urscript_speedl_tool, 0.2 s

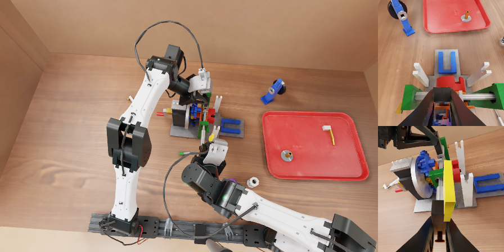R 65 700 224, -3 46 89, 96 27 -11, 14. L 69 683 402, 77 63 -9, -11 0 -99, 18. Camera 868, 1 92 40, 100 -2 0

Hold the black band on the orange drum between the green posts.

speedl(in_tool([0.010, 0.000, 0.017, 0.00, 0.00, 0.00]), a=5) # right
rq_move(255) # right
speedl(in_tool([0.000, 0.000, 0.000, 0.00, 0.00, 0.00]), a=5) # left
rq_move(248) # left
